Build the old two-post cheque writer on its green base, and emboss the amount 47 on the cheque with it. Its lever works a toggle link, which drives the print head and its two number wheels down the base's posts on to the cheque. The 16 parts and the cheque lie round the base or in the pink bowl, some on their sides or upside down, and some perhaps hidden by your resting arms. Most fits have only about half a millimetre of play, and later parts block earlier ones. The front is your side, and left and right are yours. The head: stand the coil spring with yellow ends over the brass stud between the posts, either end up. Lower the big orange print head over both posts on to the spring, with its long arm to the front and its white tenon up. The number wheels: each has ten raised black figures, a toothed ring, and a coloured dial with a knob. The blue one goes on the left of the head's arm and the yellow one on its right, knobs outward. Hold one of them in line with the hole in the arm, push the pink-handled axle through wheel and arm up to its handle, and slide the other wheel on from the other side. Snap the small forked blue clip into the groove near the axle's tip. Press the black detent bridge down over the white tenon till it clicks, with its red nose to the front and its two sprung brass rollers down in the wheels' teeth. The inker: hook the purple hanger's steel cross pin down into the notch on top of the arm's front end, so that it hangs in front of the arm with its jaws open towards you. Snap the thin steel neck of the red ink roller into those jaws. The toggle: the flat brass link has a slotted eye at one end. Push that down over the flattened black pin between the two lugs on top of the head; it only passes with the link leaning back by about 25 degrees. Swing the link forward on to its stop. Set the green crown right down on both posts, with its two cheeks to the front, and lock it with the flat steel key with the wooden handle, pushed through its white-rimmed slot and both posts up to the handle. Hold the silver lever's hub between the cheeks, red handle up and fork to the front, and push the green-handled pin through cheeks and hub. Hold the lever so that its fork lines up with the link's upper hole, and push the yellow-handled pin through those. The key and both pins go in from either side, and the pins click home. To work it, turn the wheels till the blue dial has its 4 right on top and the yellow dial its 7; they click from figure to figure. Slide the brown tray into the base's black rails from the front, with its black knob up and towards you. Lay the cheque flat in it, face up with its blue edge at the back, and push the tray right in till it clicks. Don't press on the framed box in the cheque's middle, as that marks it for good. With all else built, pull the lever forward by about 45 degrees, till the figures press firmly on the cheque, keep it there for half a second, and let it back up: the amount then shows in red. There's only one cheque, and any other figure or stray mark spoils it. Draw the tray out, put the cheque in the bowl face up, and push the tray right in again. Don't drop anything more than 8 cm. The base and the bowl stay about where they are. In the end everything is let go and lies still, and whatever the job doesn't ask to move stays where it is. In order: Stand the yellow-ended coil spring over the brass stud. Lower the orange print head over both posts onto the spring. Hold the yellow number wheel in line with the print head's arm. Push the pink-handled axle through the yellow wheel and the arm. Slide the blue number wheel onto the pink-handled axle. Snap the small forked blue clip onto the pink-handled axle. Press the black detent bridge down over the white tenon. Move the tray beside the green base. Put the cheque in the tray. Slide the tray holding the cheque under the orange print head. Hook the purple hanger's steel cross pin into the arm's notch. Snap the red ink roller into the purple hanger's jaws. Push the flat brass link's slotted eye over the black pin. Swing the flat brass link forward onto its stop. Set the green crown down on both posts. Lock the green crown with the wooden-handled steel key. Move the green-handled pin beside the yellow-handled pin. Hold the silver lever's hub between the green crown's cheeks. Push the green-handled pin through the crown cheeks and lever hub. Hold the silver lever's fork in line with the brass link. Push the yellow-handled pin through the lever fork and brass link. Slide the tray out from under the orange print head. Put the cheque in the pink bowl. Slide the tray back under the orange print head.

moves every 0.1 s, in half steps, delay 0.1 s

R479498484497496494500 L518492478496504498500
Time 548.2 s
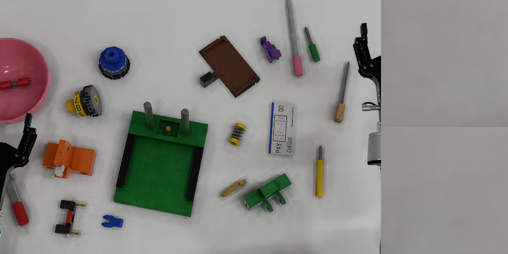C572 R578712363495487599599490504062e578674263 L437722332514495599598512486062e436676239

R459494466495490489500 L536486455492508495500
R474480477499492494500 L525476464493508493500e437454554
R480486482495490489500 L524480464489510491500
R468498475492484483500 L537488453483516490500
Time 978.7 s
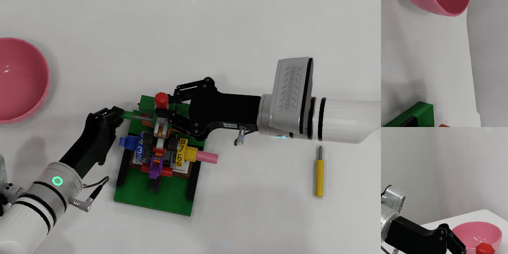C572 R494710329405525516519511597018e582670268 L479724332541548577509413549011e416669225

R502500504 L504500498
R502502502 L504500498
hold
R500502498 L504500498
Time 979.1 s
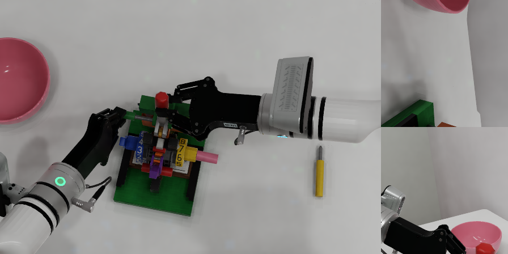C572 R494710330405525516519511597018e582670268 L480724332541548577509413549011e417669224

R499500494
R499500494
R500498496 L502500498
R500500498 L502500498
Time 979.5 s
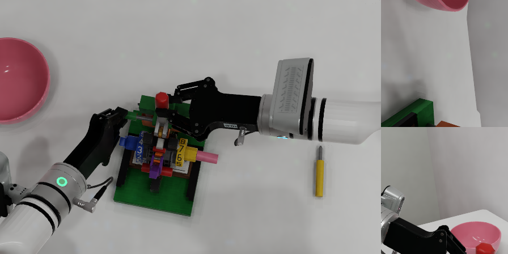C572 R494710330405525517520511597018e583670267 L480724332541548577509413549011e417669224

R500502500 L502500498
Re507494507
Re510494503
hold
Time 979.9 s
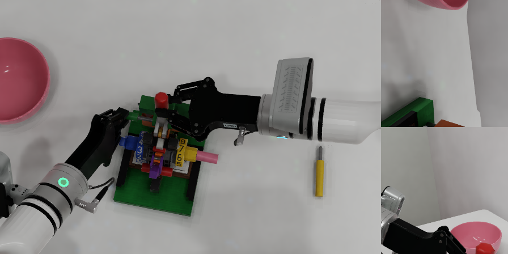C572 R494710330405525517520511597018e583670268 L481724332541548577509413549011e418670224

hold
L506500501
L512498499
L510498499
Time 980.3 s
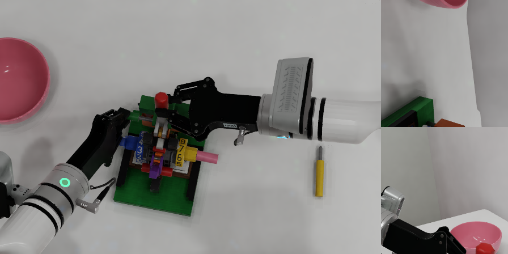C572 R494710330405525517520511597018e583670268 L482724332541548577509413549011e418670224

L508498499
L510498497
L514500497
L514500497
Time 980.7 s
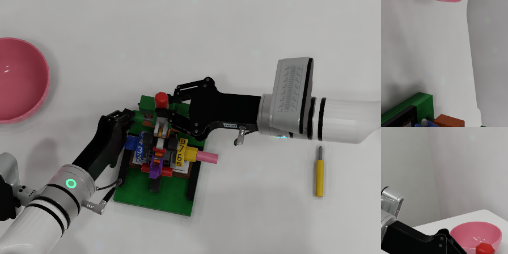C572 R494710330405525516520511597018e583670268 L484724331541549577510414549011e420671224

L514498497
L512498499
L512500499
L514500497
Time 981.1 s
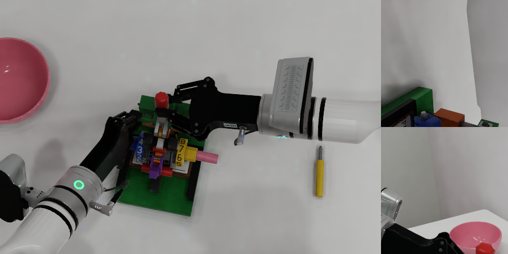C572 R494710330405525516520511597018e583670268 L486724331541549577510414549011e422672223

L510498499
L508498499
L500500500
hold
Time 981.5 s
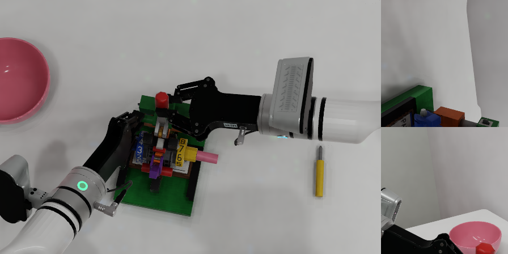C572 R494710330405525516520511597018e583670268 L487724331540549577510414549011e423673223

hold
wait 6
L500500500
L498502500500498502490
L498502500500498502514
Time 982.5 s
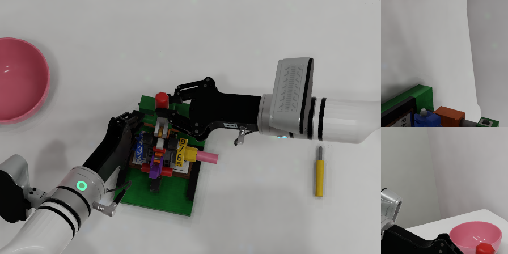C572 R494710330405525516520511597017e583670268 L487724331541549577510413549011e423673223

L498502500500500500514
L498502500500500500510
L496504500
L496502498
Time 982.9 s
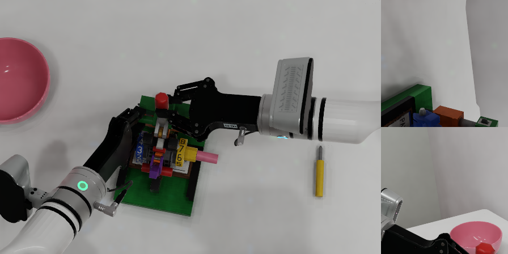C572 R494710329405525516519511597017e583670268 L487724331541548578509413549023e423673223

L496502498
L496504500
L496506500
L496504500
L496504500
L496504500
L496504500
L496502500
L496502500
L496504500
L496504500
L496504500
L496502500
L496502500
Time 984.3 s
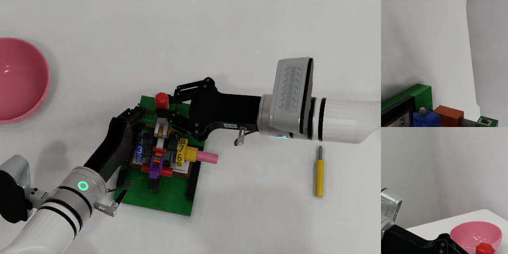C572 R494710329405525516519511597018e583669269 L487724331541548578509413549023e423673223

L496502500
L496504500
L496504500
L496502500
L496502500
L496502500
L496502500
L496504500
L496504500
L496502500
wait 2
L496502500
R501500506488500503490 L496502500
R503502510477500506490
R499498508484498504490
R499498508484498502490
R501500510476500504490
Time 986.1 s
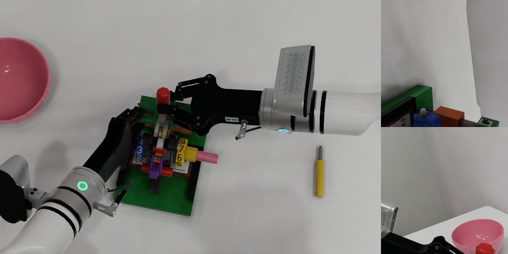C572 R494710331404524514519524595018e580666274 L487724331540548578510413549023e423673223

R501500508484498502490
R499500508484498504490
R501500510477498506490
R500500500500500500490
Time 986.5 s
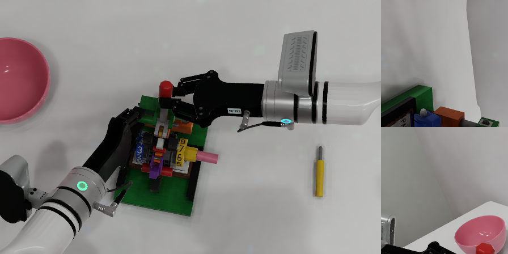C572 R495711333403523511519539590018e574660282 L487724331540548578510413549023e423673223

R500500500500500500490
R502502502492502499490
hold
hold
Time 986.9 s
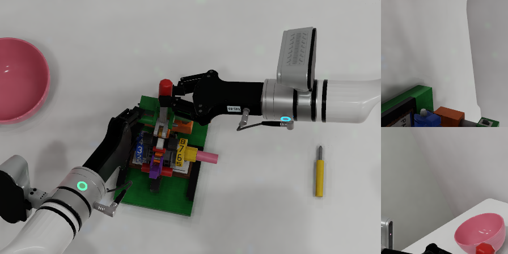C572 R495711334403523511520541589018e572658284 L487724331540548578510413549023e423673223

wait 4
R500500500
R498498500
R498498498500500502514
R498498500500500502513
R500500500500500502511
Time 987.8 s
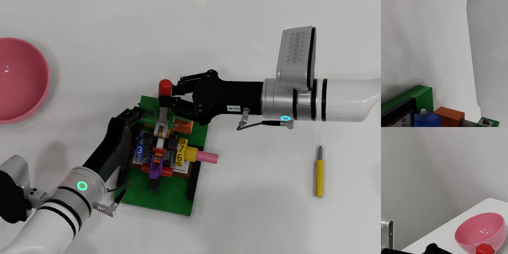C572 R495711334403524510520541589023e572658284 L487724331540548578510413549023e423673223

hold
hold
R496496500
R496496502
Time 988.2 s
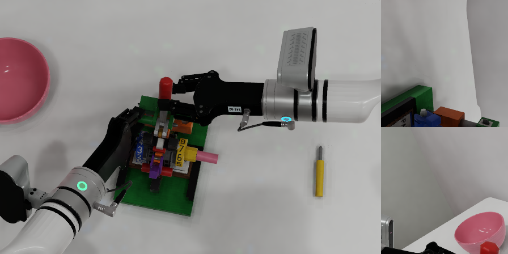C572 R495711333403524511520541589029e572658284 L487724331540548578510413549023e423673223

R498498500
hold
hold
hold
R522494498 L492482481498502502500
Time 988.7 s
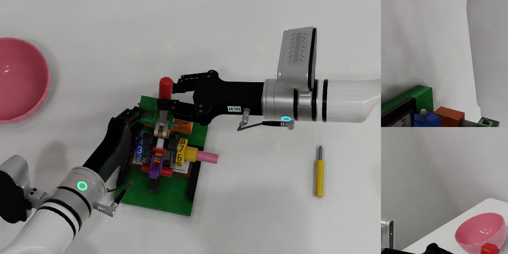C572 R495711333403523511520541589029e572658284 L487724331540548578510413549023e422672223

R545488494 L483464462496504502500
R559494494503500494500 L492450477485512505500
R539500492503500490500 L499470494487510505500
R546506486503502486500e589536432 L507452509489518509500
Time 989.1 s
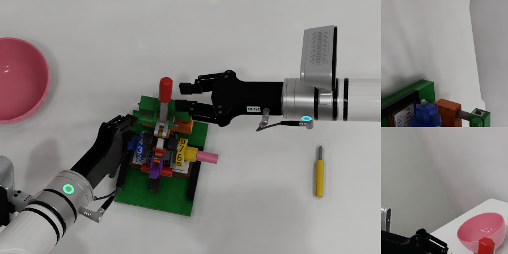C572 R501708332403524509518541590029e578659282 L485717326543554573513417554023e414666226

R542510486505502488500 L506470501487514507500
R549526487506502482500 L507464511491516507510
R553534475508496477500 L508480503481518506510
R561540474508496475500 L507472511485520509506
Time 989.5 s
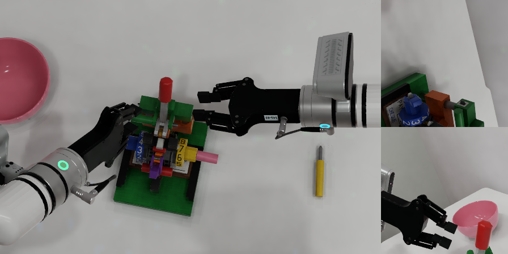C572 R509711328406533509521535591029e591663272 L486711326548563562523423560029e405654242

R559538475509496471500 L505472513483522510500
R559540473509494465500 L509470513477526510500
R554534477512492463500 L504474516511548527500
R548530482512490463500 L501482514546570541500e506450525
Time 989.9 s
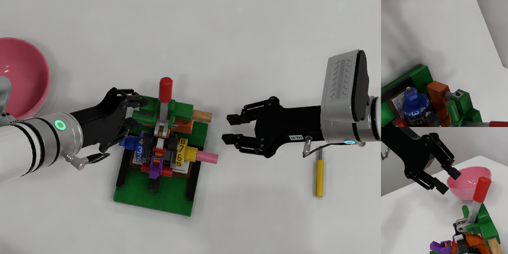C572 R520718322415553508524524594029e601661267 L488706328552573544544433560032e403632260

R542524486512490463500 L500498500554576545500e503470512
R539522488512488463500 L500498502554576545500
R535520489512486463500 L502496502556578545500
R533520491512486463500 L504496504556578543500
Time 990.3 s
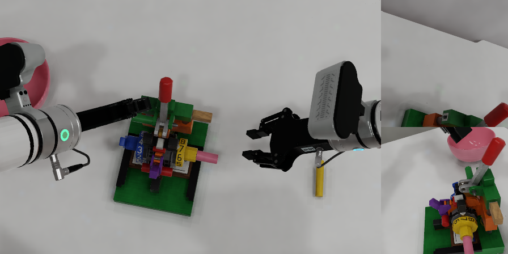C572 R527723318431572506521512597029e607655267 L487706328552574543583445495032e404622265

R520508498538456476500e512464519 L502498502556578545500
R510500503561424488500e509478511 L502494504556576545500
R504498504563416494500 L515496489524554526500
R500500500534454497500 L506490503497520510500
